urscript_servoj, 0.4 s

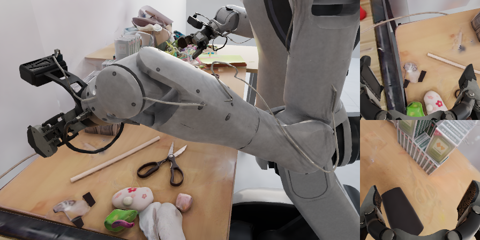R joints -116 -56 130 -117 -53 -56 32, 351 -373 196, 70 48 -53, 67 -71 24, 121. L joints 83 -86 -117 -118 61 -33 -69, 458 342 213, 79 -22 -56, -25 -97 3, 121. Camera 132 714 484, 18 -85 -50, -98 -22 1
servoj([-2.0224, -0.9744, 2.2704, -2.0492, -0.9250, -0.9796, 0.5549]) # right
rq_move(0) # right
servoj([1.4455, -1.4948, -2.0400, -2.0550, 1.0573, -0.5755, -1.2113]) # left
rq_move(0) # left

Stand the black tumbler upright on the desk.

servoj([-2.6311, -0.3666, 2.4125, -1.7914, -1.1105, -0.9987, -0.0663]) # right
